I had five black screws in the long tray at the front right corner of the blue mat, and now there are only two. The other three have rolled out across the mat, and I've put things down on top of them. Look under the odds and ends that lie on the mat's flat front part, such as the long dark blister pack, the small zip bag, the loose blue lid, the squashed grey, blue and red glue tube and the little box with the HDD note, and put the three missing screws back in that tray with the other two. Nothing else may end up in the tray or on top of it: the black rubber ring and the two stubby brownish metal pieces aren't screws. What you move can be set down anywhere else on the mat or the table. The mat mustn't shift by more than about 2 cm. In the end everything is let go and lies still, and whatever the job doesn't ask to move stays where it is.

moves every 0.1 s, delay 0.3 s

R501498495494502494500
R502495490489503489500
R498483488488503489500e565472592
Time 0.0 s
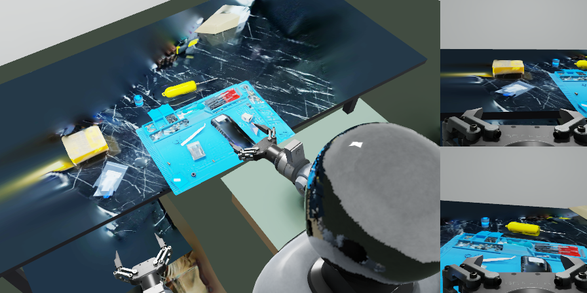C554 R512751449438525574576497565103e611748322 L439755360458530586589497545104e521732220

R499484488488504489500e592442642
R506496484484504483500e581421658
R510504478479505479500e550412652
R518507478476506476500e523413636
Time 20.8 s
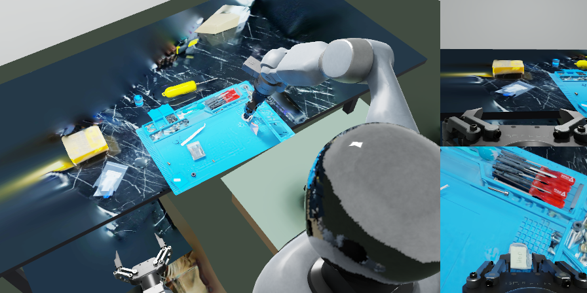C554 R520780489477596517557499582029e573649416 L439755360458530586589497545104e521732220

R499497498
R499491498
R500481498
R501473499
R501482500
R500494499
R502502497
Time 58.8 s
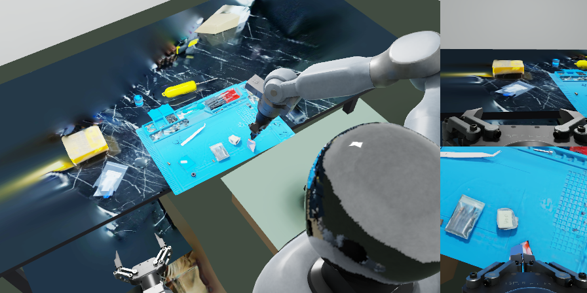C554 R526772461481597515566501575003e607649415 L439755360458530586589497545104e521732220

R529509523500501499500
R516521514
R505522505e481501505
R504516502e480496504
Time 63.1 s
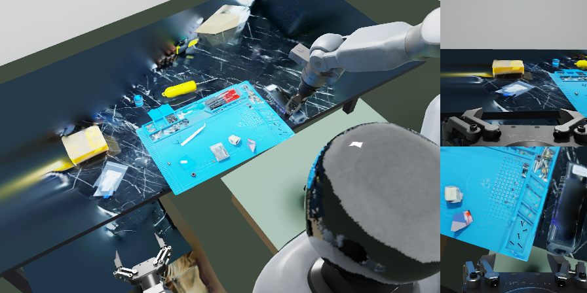C554 R554754470484598514567500574072e612624404 L439755360458530586589497545104e521732220

done
